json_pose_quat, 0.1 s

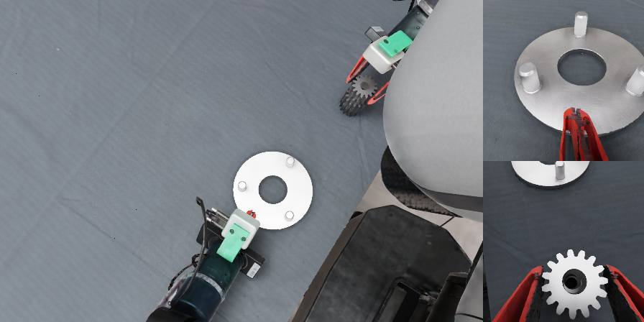R 188 -213 79, 22 66 -72, 95 -31 0, 42. L 236 69 17, 1 -86 -51, -100 0 -3, 0. Camera 200 150 708, 14 -22 -96, -84 -54 0
{"right": {"position": [0.188, -0.213, 0.079], "rotation": [0.218, -0.751, -0.544, -0.304], "gripper": 0.042}, "left": {"position": [0.236, 0.069, 0.017], "rotation": [0.343, 0.609, -0.617, 0.360], "gripper": 0.000}}

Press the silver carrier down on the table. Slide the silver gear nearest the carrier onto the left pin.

{"right": {"position": [0.189, -0.211, 0.088], "rotation": [0.222, -0.745, -0.545, -0.313], "gripper": 0.000}, "left": {"position": [0.231, 0.074, 0.007], "rotation": [0.341, 0.615, -0.622, 0.346]}}
